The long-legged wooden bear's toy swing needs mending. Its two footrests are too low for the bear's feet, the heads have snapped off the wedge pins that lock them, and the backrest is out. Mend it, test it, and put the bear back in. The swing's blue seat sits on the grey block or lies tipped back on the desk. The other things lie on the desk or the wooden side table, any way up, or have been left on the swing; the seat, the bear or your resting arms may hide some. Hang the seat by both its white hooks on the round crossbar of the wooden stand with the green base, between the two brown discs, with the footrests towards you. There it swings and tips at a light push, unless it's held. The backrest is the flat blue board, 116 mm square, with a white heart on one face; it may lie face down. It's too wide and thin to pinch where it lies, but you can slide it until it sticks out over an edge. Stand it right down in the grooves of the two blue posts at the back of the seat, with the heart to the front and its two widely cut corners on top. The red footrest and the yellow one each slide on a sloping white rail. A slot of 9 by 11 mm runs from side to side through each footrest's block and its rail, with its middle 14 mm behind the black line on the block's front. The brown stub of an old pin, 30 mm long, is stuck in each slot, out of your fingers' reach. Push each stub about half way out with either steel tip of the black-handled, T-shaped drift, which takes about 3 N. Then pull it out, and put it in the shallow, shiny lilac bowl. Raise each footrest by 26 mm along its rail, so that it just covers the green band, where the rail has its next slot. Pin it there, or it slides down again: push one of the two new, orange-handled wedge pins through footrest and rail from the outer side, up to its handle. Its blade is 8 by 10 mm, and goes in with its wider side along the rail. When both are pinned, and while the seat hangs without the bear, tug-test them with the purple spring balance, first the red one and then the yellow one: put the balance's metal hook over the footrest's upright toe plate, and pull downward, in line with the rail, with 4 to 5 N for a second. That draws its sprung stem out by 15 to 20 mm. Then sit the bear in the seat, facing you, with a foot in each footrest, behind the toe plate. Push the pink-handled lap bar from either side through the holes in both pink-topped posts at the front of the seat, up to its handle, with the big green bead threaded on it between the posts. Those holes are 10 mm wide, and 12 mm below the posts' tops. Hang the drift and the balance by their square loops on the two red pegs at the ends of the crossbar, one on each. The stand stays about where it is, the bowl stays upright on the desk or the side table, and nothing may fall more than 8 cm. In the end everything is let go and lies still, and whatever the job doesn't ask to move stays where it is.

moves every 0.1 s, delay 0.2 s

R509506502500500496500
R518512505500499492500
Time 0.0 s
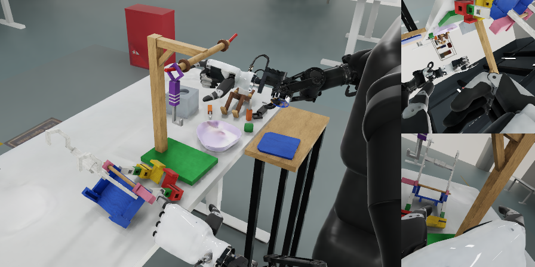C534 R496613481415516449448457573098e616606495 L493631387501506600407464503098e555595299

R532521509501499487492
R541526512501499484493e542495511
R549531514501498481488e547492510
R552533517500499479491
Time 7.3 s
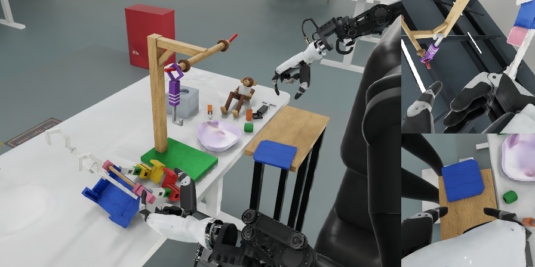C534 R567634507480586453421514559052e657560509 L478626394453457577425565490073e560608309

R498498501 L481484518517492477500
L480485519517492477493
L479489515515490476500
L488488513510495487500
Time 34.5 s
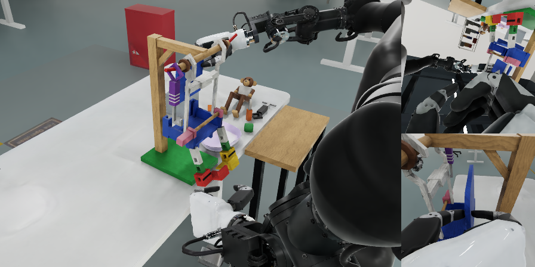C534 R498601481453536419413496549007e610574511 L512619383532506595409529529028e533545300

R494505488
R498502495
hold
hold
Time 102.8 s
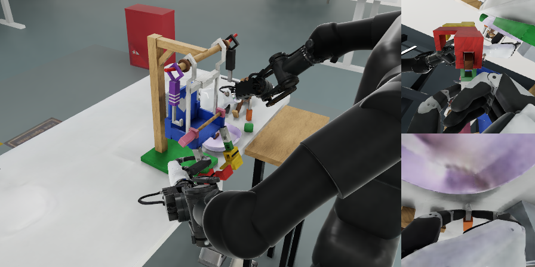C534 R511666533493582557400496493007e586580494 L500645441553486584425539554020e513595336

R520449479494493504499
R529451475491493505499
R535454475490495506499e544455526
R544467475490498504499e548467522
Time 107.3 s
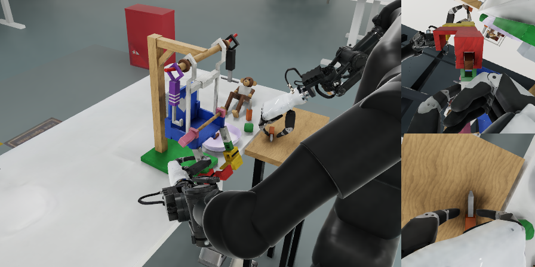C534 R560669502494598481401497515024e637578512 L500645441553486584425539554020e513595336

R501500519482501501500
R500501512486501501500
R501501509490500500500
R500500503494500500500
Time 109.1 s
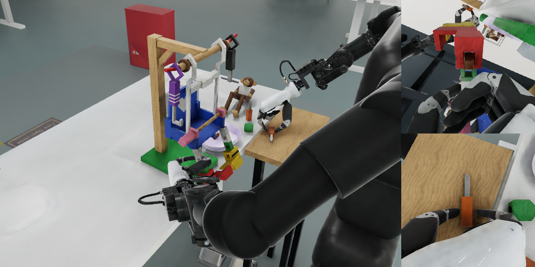C534 R560670509492587452401500516015e635581512 L500645441553486584425539554020e513595336

R501501501500500500491
R501500500500500500491
hold
hold
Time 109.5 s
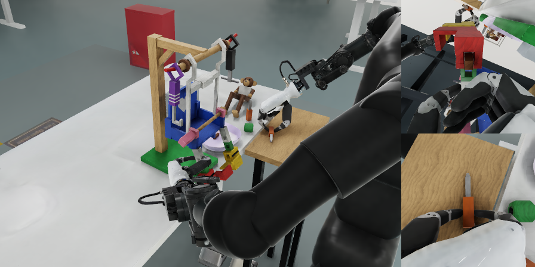C534 R560670509492587452401499516015e635582512 L500645441553486584425539554020e513595336

hold
hold
R500492501
R500485501
R495477498500502500491
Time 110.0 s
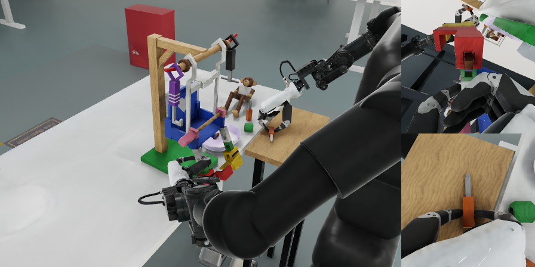C534 R561669508492587452401500516015e635580512 L500645441553486584425539554020e513595336

R491474494499505500491
R478480478496513499491
R468489466493521497491
R463492454491519491491
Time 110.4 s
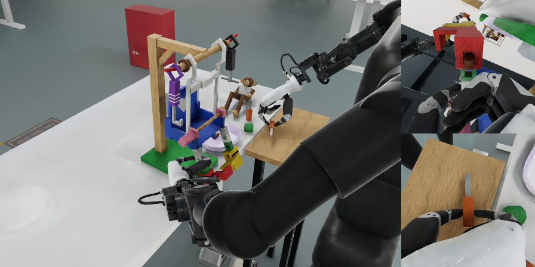C534 R557661506488586451404502527015e636577513 L500645441553486584425539554020e513595336

R462494452490516486491
R461491456492511485491
R464491461494507484491
R472491473497503487491
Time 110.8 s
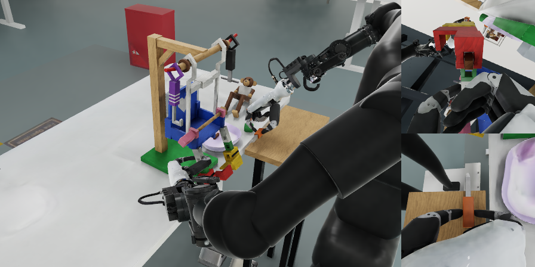C534 R544660488491582443417525550015e627580512 L500645441553486584425539554020e513595336

R478492481498500492491
R488496492499500496491
R494497497e490493500
R497498500e495492501
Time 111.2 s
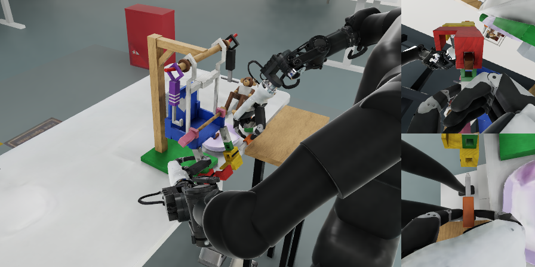C534 R536658480501580440423539551015e615582510 L500645441553486584425539554020e513595336

R498498501
R498498501
R498498500
R498498500
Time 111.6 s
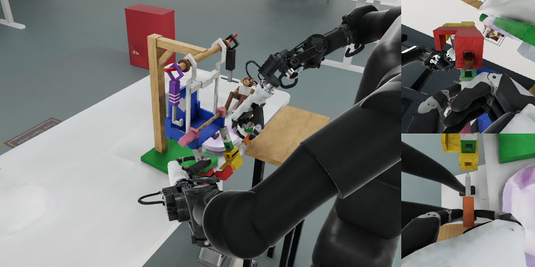C534 R536658480501580441424539551015e613581510 L500645441553486584425539554020e513595336

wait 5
R499501497
R497501495501501500491
R497500495
R498500494e491490501
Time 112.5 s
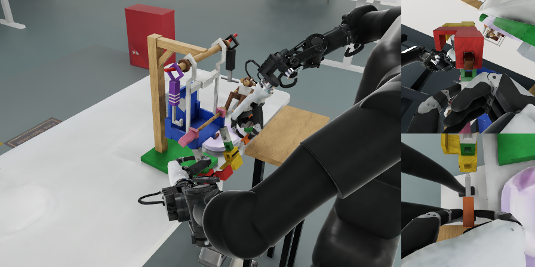C534 R535658480500581441424538552015e612580510 L500645441553486584425539554020e513595336

R497500495e490487501
R497499496
R497500496
R498501496
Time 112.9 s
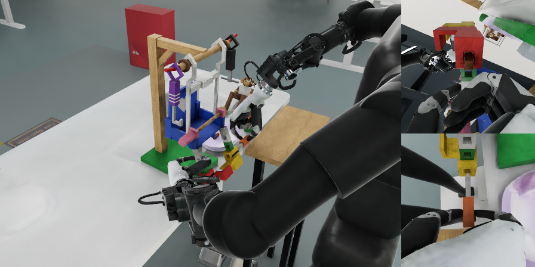C534 R534657478500581441424538552015e609578510 L500645441553486584425539554020e513595336

R498501496e491490499
R498501495e489487499
R496500495
R496500493
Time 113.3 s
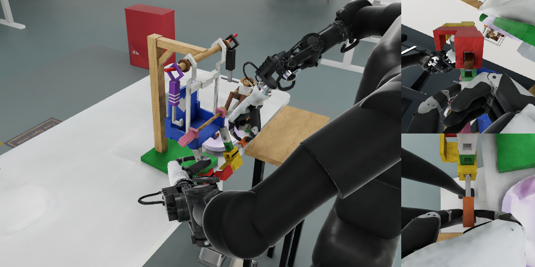C534 R533658476500581441424538553015e607576509 L500645441553486584425539554020e513595336

R496501493
R497501493e490490498
R500500500 L502500500
R500500500500500500491 L503500501
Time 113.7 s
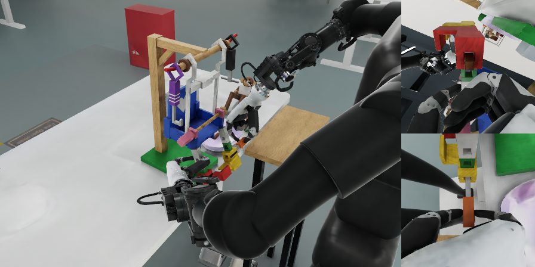C534 R531658475500581441425538554015e604574509 L499644441552486584425538553020e513595336

L503501501
L503500500
L502500500
Re503505500 L502500500
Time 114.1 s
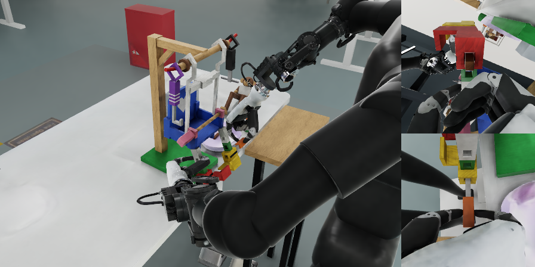C534 R531658475500581441425539553015e603573509 L499645441552486584425539553020e513595336

R500501498 L502500500
R499501496499500501491e495494499
R498501495e492491498
R498501495501498501491 L502500500
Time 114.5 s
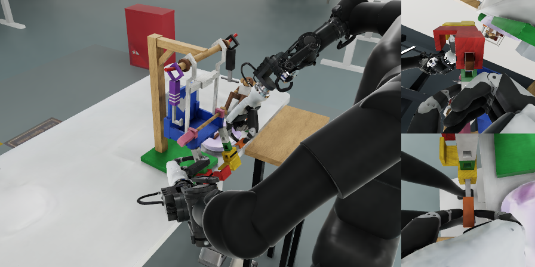C534 R531658475499580441425538554015e603573508 L499645441552486584425539553020e513595336

R499501496 L502500500
R501501498
R501500498
hold
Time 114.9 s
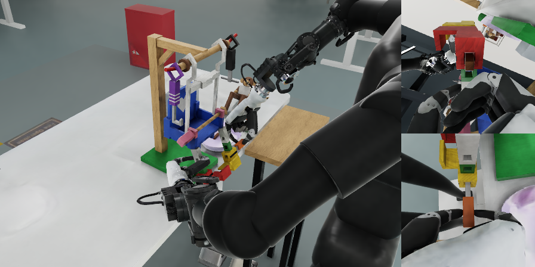C534 R530658474498581441424537553015e601571508 L499645441552486584425539553020e513595336

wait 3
R502501502
R504501505499500500491
R505501507
R505501509499500501491
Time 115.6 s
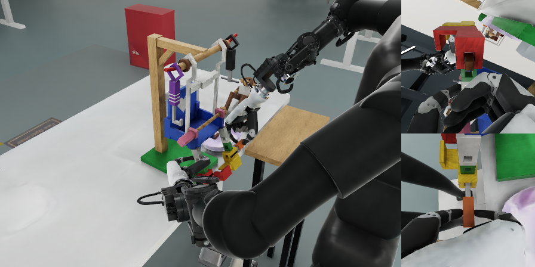C534 R531658474499580441423537552015e602571508 L500645441553486584425539554020e513595336

R504501507e501493502
R502501505e499494500
R501500504
R500500502
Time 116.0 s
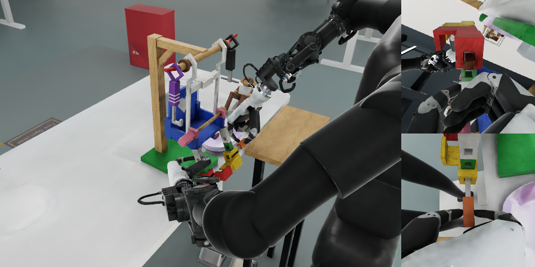C534 R532658475498580439423537551015e603570509 L500645441553486584425539554020e513595336

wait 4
R499497502
R498494502
R498494501
R497493500
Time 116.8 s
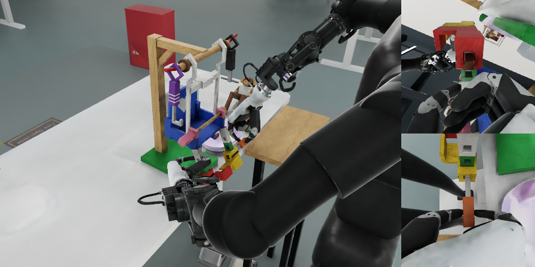C534 R533658476499580440423538552015e602569509 L500645441553486584425539554020e513595336

R497492500e495489499
R497493499e493488498
R497493499501499500491
R497492498
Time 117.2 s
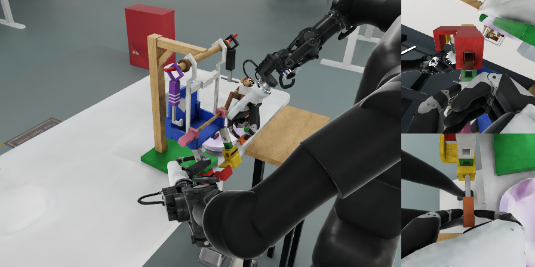C534 R532655478498580440424538553015e602566509 L500645441553486584425539554020e513595336

R497494497
R497494498
R497492498
R497493498
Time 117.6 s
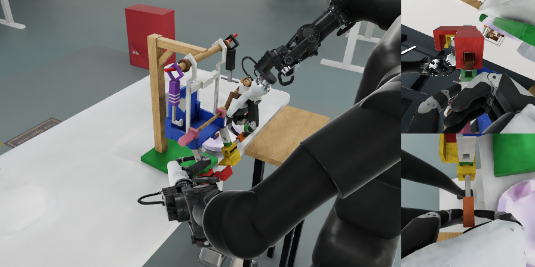C534 R531654478499581441424538552015e601564509 L500645441553486584425539554020e513595336

R498496498e496492498
R499498498e496493498
R499498498
R499499497
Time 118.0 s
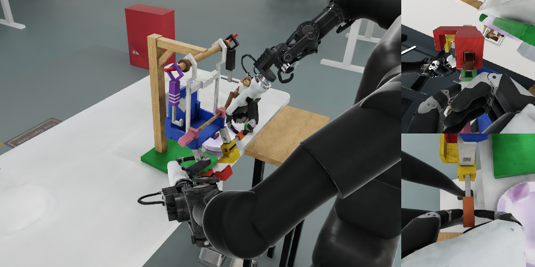C534 R531652478499581441424538553015e600562509 L500645441553486584425539554020e513595336

R499499497
R499499498
R500499498
hold
hold
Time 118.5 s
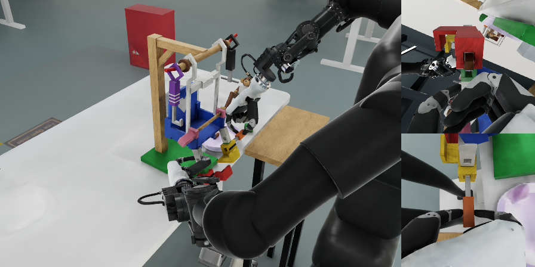C534 R531652477499581441423537552015e600561508 L500645441553486584425539554020e513595336

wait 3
R499501499
R498501497
R497501495
R497501495
R496500494
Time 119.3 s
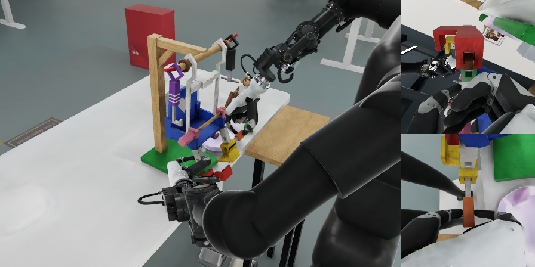C534 R530652476499580441423537552015e599561508 L500645441553486584425539554020e513595336

R495500494e491494495
R497500495e491493495
R497500496
R497500495
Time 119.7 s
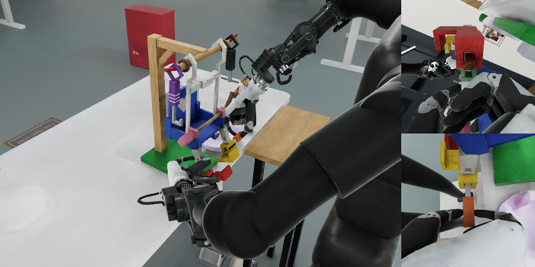C534 R529652474499580440423537552015e597561507 L500645441553486584425539554020e513595336

R497501495
R497501495
R497501494
R498501495e492495495
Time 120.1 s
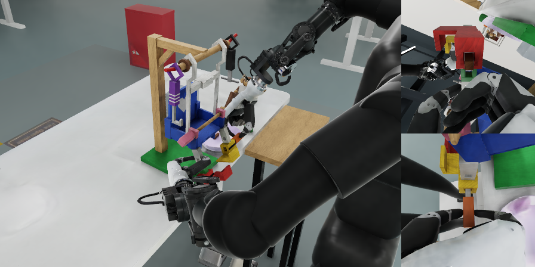C534 R527652473499580441423537552015e595560505 L500645441553486584425539554020e513595336

R497501495e491494494
R496500495
R497500495
R499501497
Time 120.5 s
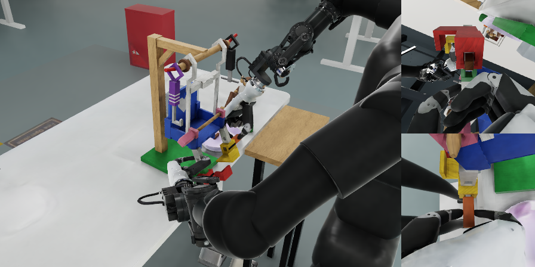C534 R526652471499580440423537552015e593559504 L500645441553486584425539554020e513595336

R500500500
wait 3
R500500500500500500527
R500500500500500500527
R500500500500500500516
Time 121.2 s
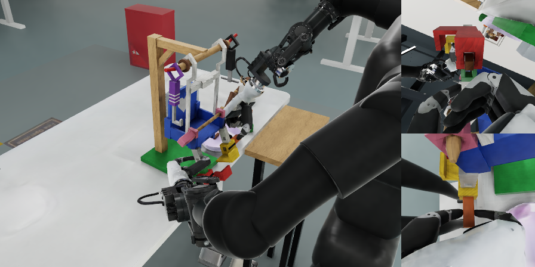C534 R526652471499581441423537552016e592559504 L499645441553486584425539554020e513595336

R500500500500500500505
hold
hold
hold
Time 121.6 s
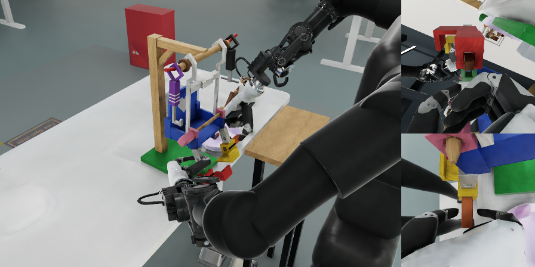C534 R526652471499580441423537552028e592559504 L500645441553486584425539554020e513595336

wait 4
L500500500500500500538
L500500500500500500538
L500501500500500500524
L499502500500500501507
hold
hold
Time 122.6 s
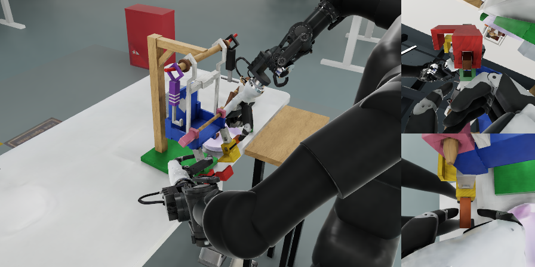C534 R526652471499580441423537552028e592559504 L500644441553485583425538555044e513595336

hold
R503496508 L494502491
R506491516 L490503483
R509487524 L487506478497501502500
R511486527 L488508478495502503500
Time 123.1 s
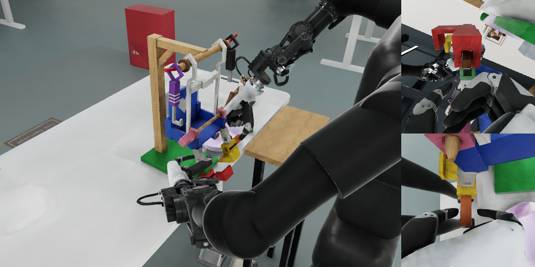C534 R527650473499580440423538552028e594558505 L498645439554485583426538555044e513594335

R503487515497503502506 L491507484488505508496
R495488502493505505506 L495508489483508513500
R486487487487506508513 L495503493481510516493
R481488480483508510512 L495503493480511516493
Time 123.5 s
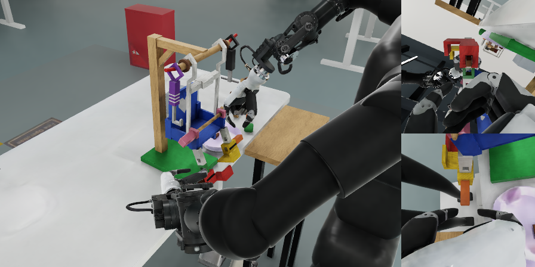C534 R528644479494577437423537552030e600556508 L497650432561504579426540554044e511589333

R482491481485507509508 L495501495481512516491
R487496484489506506500 L496502496481512516493
R491504485494503503500 L497502498483510514500
R495511483 L498501500485509512500
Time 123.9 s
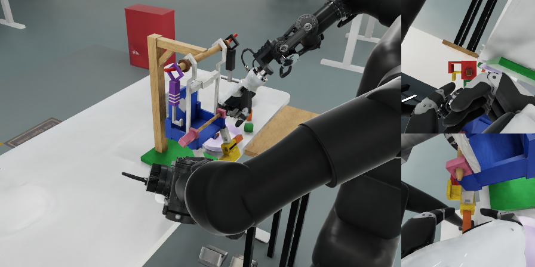C534 R520640472479562424424538552038e601560509 L496654428567540562426541554034e507581336

R496513484 L500501501489507509500
R496512484 L501499502493506507500
R498507490500500500460 L501499502497503503500
R500503496500500499460 L501498503
